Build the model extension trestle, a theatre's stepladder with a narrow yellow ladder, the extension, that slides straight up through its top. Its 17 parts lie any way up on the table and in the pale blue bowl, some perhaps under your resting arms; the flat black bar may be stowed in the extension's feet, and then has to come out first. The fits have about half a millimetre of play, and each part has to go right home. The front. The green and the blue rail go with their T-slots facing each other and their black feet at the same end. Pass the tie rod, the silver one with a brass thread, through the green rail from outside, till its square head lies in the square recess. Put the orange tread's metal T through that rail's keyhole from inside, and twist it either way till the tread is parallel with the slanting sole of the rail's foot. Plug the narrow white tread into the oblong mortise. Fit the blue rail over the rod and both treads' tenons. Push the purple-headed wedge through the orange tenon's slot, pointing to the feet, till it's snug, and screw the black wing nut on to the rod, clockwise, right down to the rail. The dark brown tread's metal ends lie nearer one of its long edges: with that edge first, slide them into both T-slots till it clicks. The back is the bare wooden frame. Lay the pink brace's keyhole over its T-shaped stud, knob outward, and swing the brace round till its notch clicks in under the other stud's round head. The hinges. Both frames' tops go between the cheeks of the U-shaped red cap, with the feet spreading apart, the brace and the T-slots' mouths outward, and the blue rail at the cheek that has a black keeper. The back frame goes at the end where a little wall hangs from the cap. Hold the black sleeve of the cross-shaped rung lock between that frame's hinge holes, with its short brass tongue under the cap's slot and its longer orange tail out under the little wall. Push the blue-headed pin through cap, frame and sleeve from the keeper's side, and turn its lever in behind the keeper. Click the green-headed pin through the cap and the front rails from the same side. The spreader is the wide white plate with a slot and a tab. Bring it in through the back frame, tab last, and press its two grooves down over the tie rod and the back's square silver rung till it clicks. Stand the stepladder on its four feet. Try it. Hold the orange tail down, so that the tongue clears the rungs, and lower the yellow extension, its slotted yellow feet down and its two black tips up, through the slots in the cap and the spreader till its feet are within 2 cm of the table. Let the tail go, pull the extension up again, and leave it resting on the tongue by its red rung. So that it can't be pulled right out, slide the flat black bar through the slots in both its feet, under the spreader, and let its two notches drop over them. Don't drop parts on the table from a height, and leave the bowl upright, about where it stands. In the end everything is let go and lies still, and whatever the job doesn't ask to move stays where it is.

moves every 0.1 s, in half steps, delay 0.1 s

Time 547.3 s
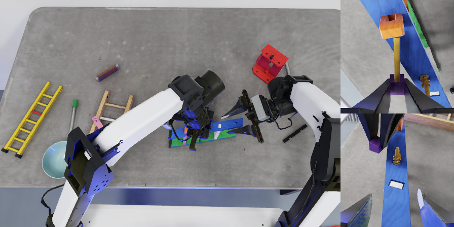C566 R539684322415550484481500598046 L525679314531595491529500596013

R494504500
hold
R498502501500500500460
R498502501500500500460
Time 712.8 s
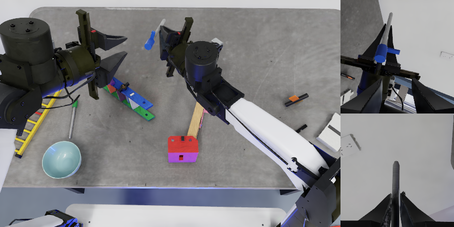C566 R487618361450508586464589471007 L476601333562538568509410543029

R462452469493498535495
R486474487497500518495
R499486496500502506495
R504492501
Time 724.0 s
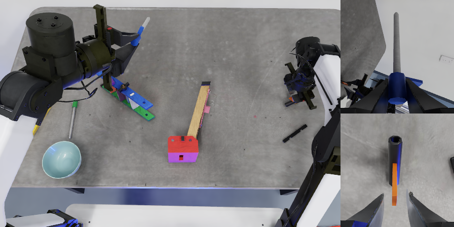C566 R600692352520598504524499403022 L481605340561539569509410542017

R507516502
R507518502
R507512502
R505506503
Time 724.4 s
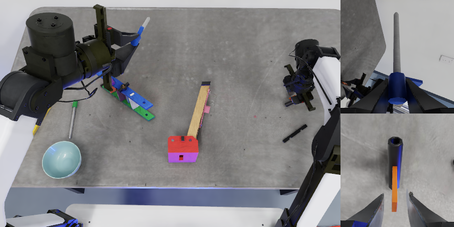C566 R600694352520598504524499403022 L481605340561539569509410542017

R503502503
R502502501500502500478
R502502501500502500478
R503500503500502500490
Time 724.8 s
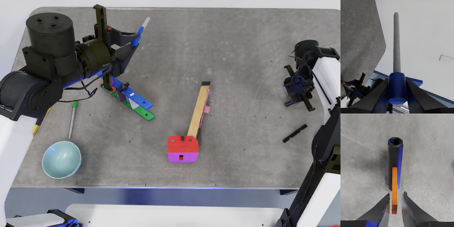C566 R600695352520598504524499403005 L481605340561538569509410542017

hold
hold
hold
hold
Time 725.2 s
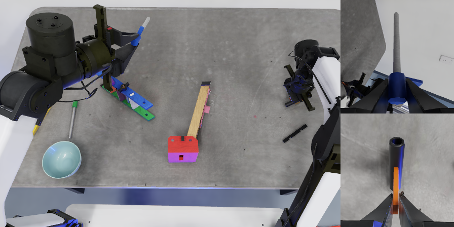C566 R601694353520598504524499403005 L481605340561538569509410542017

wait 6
R500476500
R499454498
R489430489500486506497
R479416477497474511497
R465436470492458517497
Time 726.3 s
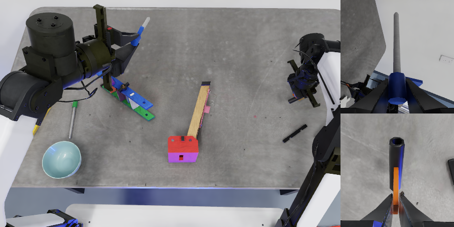C566 R600684352517598505529500404005 L481605340561538569509410542017

R457464464491446521497
R452490463490440524497
R454498467492438525497
R457504471496438524497
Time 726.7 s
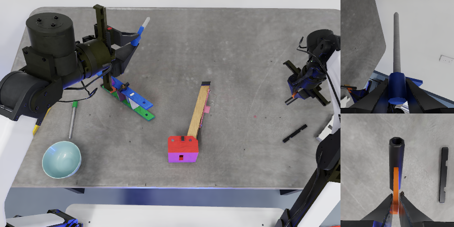C566 R592680344501600503562501422005 L481605340561538569509410542017

R457508471499440525497
R455510473501440527497
R456510475505440526497
R455512473507440527497
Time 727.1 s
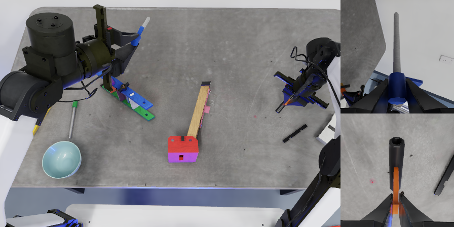C566 R585682338486599499585512448005 L481605340561538569509410542017

R456510475510440528497
R456510475512440530497
R456510475514440529497
R454510475517442531497
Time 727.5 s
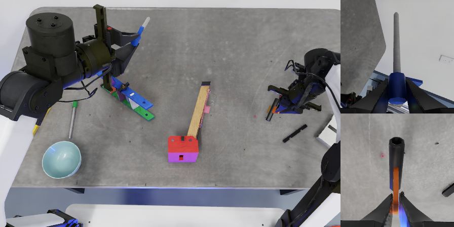C566 R579685333473596496594526476005 L481605340561538569509410542017

R454510475519442532497
R454508475522444533497
R454504475524446535497
R452502476527446536497
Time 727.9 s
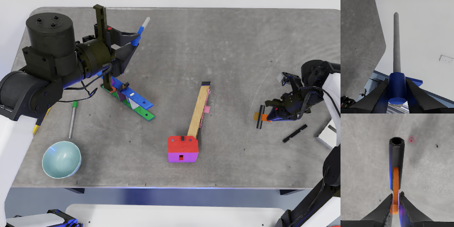C566 R572688326456590493588545515005 L481605340561538569509410542017

R452502476529448536497
R452502476533450537497
R452500478535452538497
R451496480537454537497
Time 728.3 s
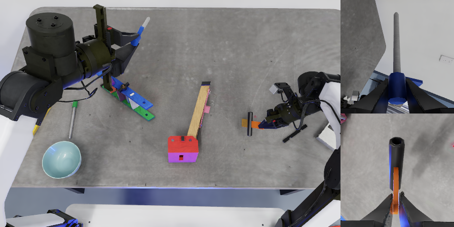C566 R566691321442581492570554547005 L481605340561538569509410542017

R451496480539454537497
R451494480544458538497
R449492481544460538497
R448490485548462537497
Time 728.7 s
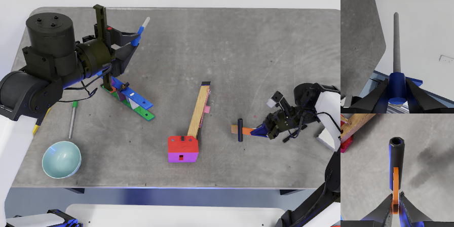C566 R561693317431572493548553570005 L481605340561538569509410542017

R446490486550462538497
R444490486550464538497
R444490486551466536497
R439492488553470535497
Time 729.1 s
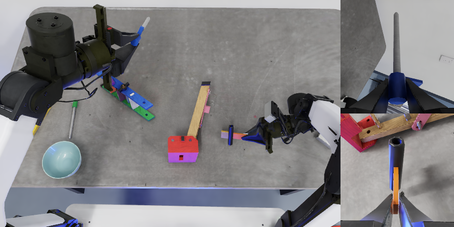C566 R553694314421560494521536591005 L481605340561538569509410542017

R432494488553470535497
R412496491550472530497
R398498493545476527497
R408494498531486521497
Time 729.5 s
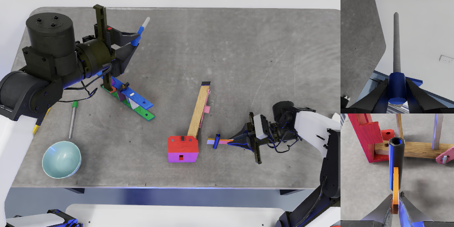C566 R539697311414551495499509600005 L481605340561538569509410542017

R428488501514494515497
R457484502505498511497
R479484500501500510497
R491486496500500508497
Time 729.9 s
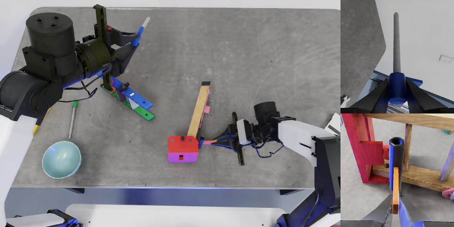C566 R531698312413549496497503600005 L481605340561538569509410542017

R492486494498498509497
R492486494498498509497
R492486494500498508497
R492486494500498508497
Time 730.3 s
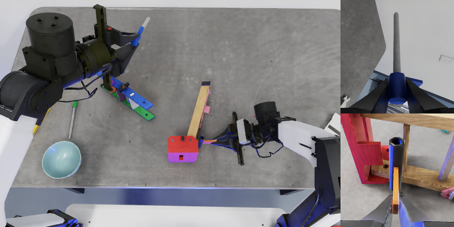C566 R531698312413549497498503600005 L481605340561538569509410542017

R492486494500496508497
R492486492500496508497
R492486492500498508497
R492486492500498508497
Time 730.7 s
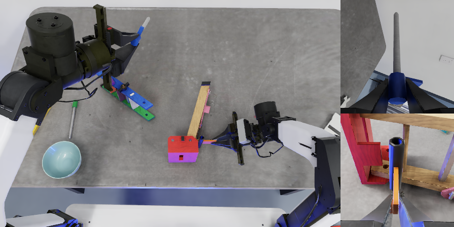C566 R531698312413549497498503600005 L481605340561538569509410542017

R492486494500496508497
R492486494500496508497
R492486494500498508497
R492488494500498508497
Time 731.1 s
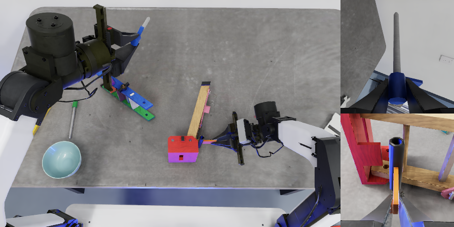C566 R531697312413549497498503600005 L481605340561538569509410542017

R492488494500496508497
R492488492500496508497
R492486492500498508497
R492486494500498508497
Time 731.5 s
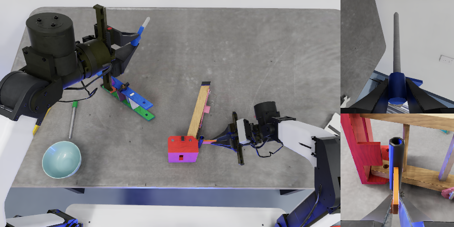C566 R531698312413549496498503600005 L481605340561538569509410542017

R492486494500496508497
R492486494500496508497
R492486492500498508497
R492486494500498508497
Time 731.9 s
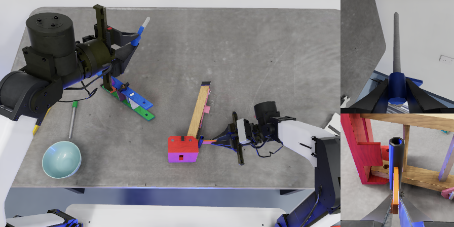C566 R531697312413549496498503600005 L481605340561538569509410542017

R492486494501498510497
R492488494500496508497
R492486494500496508497
R492486494500498508497
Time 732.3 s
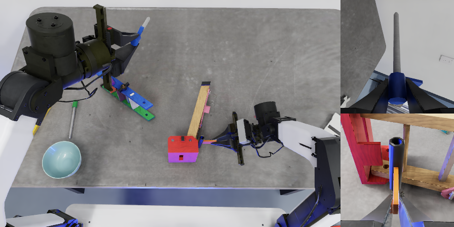C566 R531698312413549496498504600005 L481605340561538569509410542017

R492486494500498508497
R492486494501498510497
R492486494500498508497
R492486494500496508497
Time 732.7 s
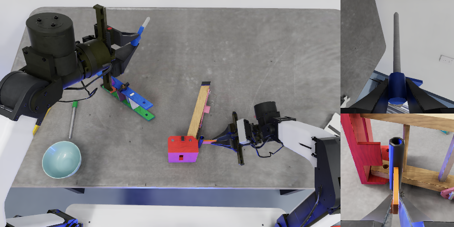C566 R531698312413549497498503600005 L481605340561538569509410542017

R492486492500496508497
R492486492500498508497
R492486494500498508497
R492486494500496508497
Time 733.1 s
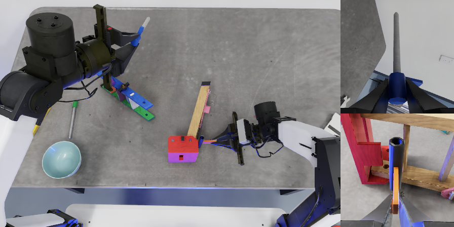C566 R531697312413549497498503600005 L481605340561538569509410542017

R492488494500496508497
R492488494500498508497
R492486492500498508497
R492486494500498508497
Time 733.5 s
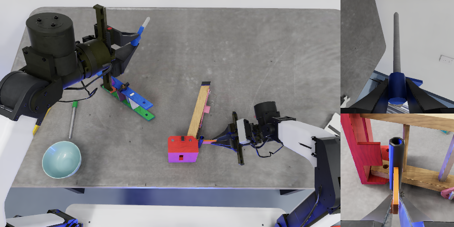C566 R531697312413549497498503600005 L481605340561538569509410542017

R492486494500496508497
R492486494500496508497
R492488492500498508497
R492488492500498508497
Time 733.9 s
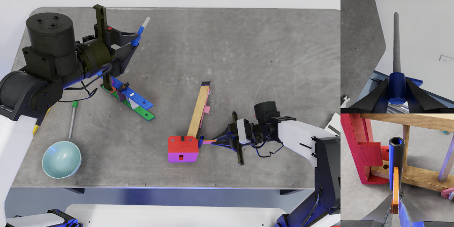C566 R531698312413549497498503600005 L481605340561538569509410542017

R492486494500498508497
R492486494500496508497
R492486494500496508497
R492486494500498508497
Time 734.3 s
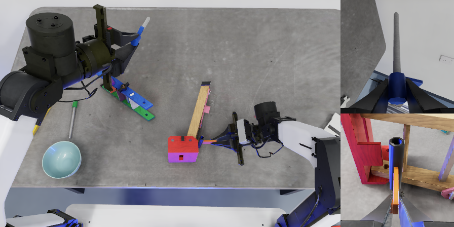C566 R531697312413549496498503600005 L481605340561538569509410542017

R492486494500498508497
R492486494500498508497
R492486494500496508497
R492486494500496508497
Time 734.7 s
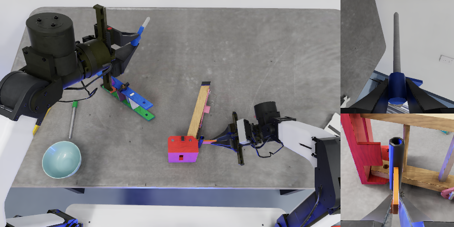C566 R531697312413549496498503600005 L481605340561538569509410542017

R492488494500498508497
R492488492500498508497
R492488492500498508497
R492486494500496508497
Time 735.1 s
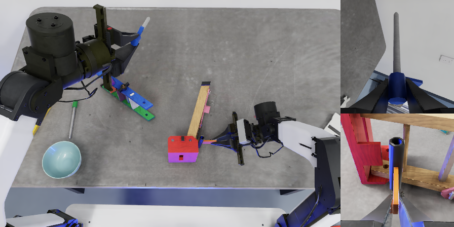C566 R531698312413549497498503600005 L481605340561538569509410542017

R492486494500496508497
R492486494500498508497
R492486492500498508497
R492486494500496508497
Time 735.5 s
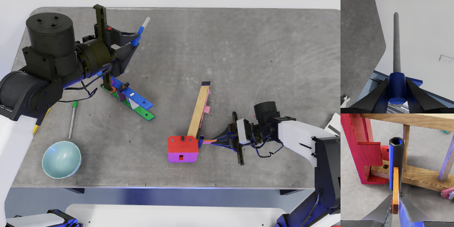C566 R531697312413549497498503600005 L481605340561538569509410542017

R492486494500496508497
R492488494500498508497
R492488492500498508497
R492486492500498508497
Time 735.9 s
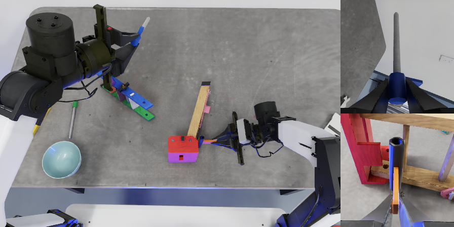C566 R531698312413549497498503600005 L481605340561538569509410542017

R492486494500496508497
R492486494500496508497
R492486494500496508497
R492486494500498508497
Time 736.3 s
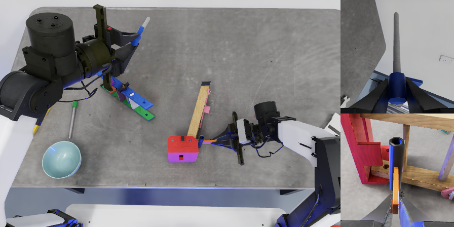C566 R531697312413549496498504600005 L481605340561538569509410542017

R492486494500498508497
R489482489502498514497 L512540492479502498490
R485476483503498520497 L523582487457506495490
R486476487503498520497 L528612480443506495490
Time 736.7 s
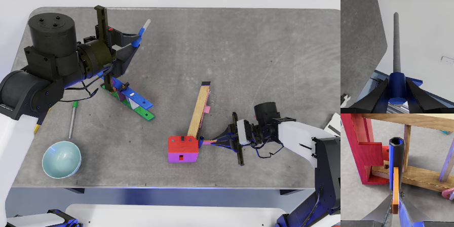C566 R530697311412547497498502600005 L483610339562544565508414550017

R488478493502498514497 L528618474439506496490
R490482494501496510497 L527610470439504496490
R492484492499496511497 L527606470439504496490
R492484492499496511497 L526606468437502499490
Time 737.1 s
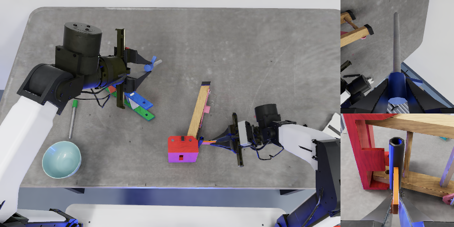C566 R530696311411545497498502600005 L489632335565565540509442581017

R492484492501496510497 L526604468437500499490
R492484494500496508497 L526604468438496501490
R492484494500498508497 L524602468438496501490
R492484494501498510497 L524602468438494503490
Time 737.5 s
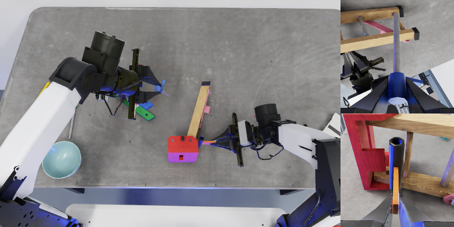C566 R530696311411545497498502600005 L494651331564575515507475596017

R492486492501496510497 L524600468438492503490
R492486492500496508497 L524598466439492504490
R492486492500496508497 L521596465437492505490
R492484494500496508497 L516582467446492507490
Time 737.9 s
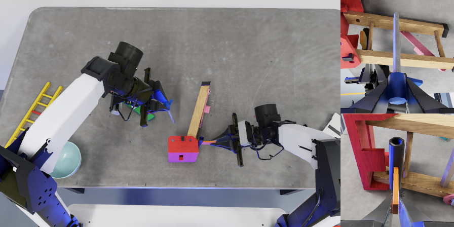C566 R530696311411545497498502600005 L498669326562578490504510599017

R492484494500496508497 L512564470456492506490
R492486492500498508497 L507532479474494503490
R493486491500498508497 L502516485484496502490
R492486494500496508497 L499506488490498503490
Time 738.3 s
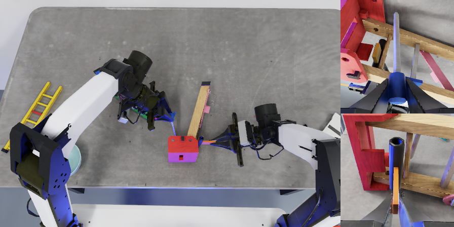C566 R530696311410544498498502600005 L500674325561577483501521598017

R492486494500496508497 L497506488492500502490
R494486493500496508497 L497506488492500502490
R493486491500496508497 L497506490492500502490
R492486492501498510497 L497506490492498502490
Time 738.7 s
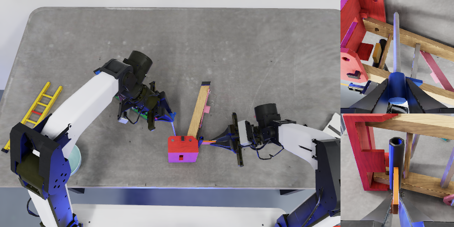C566 R530696311411545497498503600005 L500675324561577483501521598017

R492486494503498510497 L497504490492498502490
R492486494500496508497 L497504490494500502490
R492484494500496508497 L497504490494500502490
R494486493500496508497 L497504490494500502490
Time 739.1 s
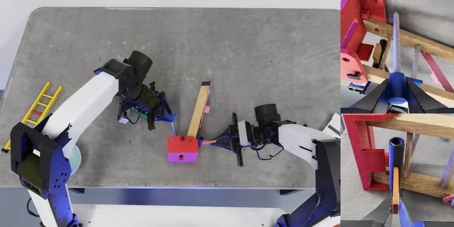C566 R530696311411545497498502600005 L500675324561577483500522598017

R493486491500498508497 L497504490494500502490
R492486492500498508497 L497504490494500502490
R492486494501496510497 L497504490492498502490
R492486494500496508497 L497504490492498502490
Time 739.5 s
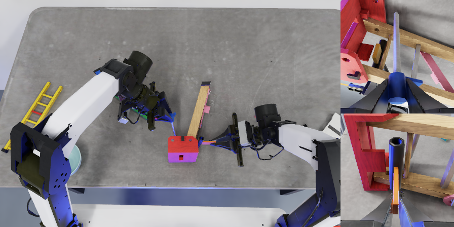C566 R530696311410544497498502600005 L500675324561577483500522598017

R494486493500496508497 L497504490494500502490
R494484493500498508497 L497504490494500502490
R492484494503498510497 L497504490494500502490
R492486494503498510497 L497504490494500502490
